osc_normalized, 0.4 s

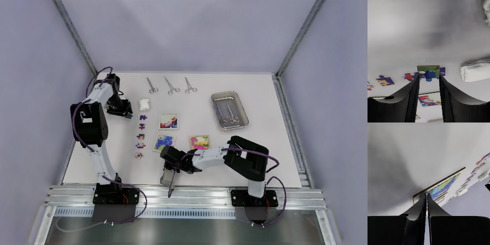R 204 86 14, 35 49 -80, 5 84 54, 0. L 402 304 56, 8 0 -100, 99 -11 8, 27. Camera -176 0 942, 52 1 -86, 2 -100 0

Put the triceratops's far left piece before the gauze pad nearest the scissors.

[0.000, 0.000, 0.000, 0.000, 0.000, 0.000, 1.00, 0.179, 0.275, -0.071, 0.002, 0.013, 0.159, 0.62]
